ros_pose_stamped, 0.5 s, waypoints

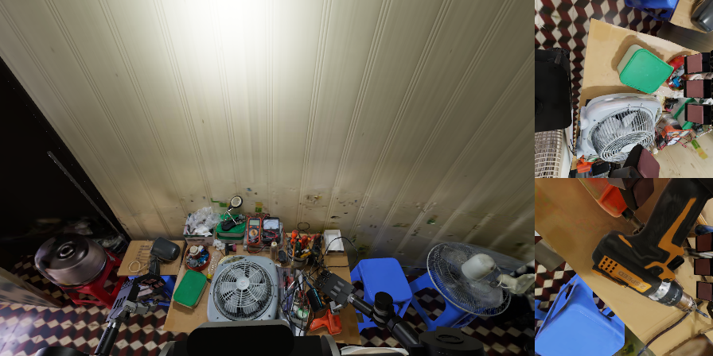R 425 -379 69, -16 67 -72, 91 -18 -36, 95, tips -32 87 166, 15 188 210, 11 216 187, 12 234 156. L 387 446 305, 46 -88 15, -68 -24 69, 84, tips -26 -96 159, -2 -183 189, -7 -206 164, -9 -223 134. Camera -48 -41 1521, 69 -2 -73, -4 -100 -1
right_pose: {position: {x: 0.4250, y: -0.3793, z: 0.0694}, orientation: {x: -0.755, y: -0.541, z: -0.142, w: 0.343}}
right_gripper: {position: 0.0953}
right_thumb: {thumb_x: -0.0322, thumb_y: 0.0871, thumb_z: 0.1657}
right_index: {index_x: 0.0153, index_y: 0.1885, index_z: 0.2097}
right_middle: {middle_x: 0.0112, middle_y: 0.2155, middle_z: 0.1868}
right_ring: {ring_x: 0.0124, ring_y: 0.2338, ring_z: 0.1557}
left_pose: {position: {x: 0.3870, y: 0.4465, z: 0.3052}, orientation: {x: 0.644, y: -0.102, z: 0.451, w: 0.609}}
left_gripper: {position: 0.0839}
left_thumb: {thumb_x: -0.0260, thumb_y: -0.0965, thumb_z: 0.1593}
left_index: {index_x: -0.0023, index_y: -0.1827, index_z: 0.1887}
left_middle: {middle_x: -0.0074, middle_y: -0.2063, middle_z: 0.1641}
left_ring: {ring_x: -0.0093, ring_y: -0.2235, ring_z: 0.1339}

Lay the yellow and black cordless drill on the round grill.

right_pose: {position: {x: 0.4251, y: -0.3773, z: 0.0634}, orientation: {x: -0.755, y: -0.540, z: -0.142, w: 0.344}}
right_thumb: {thumb_x: -0.0329, thumb_y: 0.0871, thumb_z: 0.1652}
right_index: {index_x: 0.0160, index_y: 0.1896, index_z: 0.2107}
right_middle: {middle_x: 0.0113, middle_y: 0.2156, middle_z: 0.1868}
right_ring: {ring_x: 0.0122, ring_y: 0.2336, ring_z: 0.1556}
left_pose: {position: {x: 0.3878, y: 0.4458, z: 0.3050}, orientation: {x: 0.644, y: -0.102, z: 0.451, w: 0.609}}
left_gripper: {position: 0.0833}
left_thumb: {thumb_x: -0.0256, thumb_y: -0.0967, thumb_z: 0.1590}
left_index: {index_x: -0.0024, index_y: -0.1825, index_z: 0.1886}
left_middle: {middle_x: -0.0075, middle_y: -0.2061, middle_z: 0.1639}
left_ring: {ring_x: -0.0094, ring_y: -0.2234, ring_z: 0.1339}
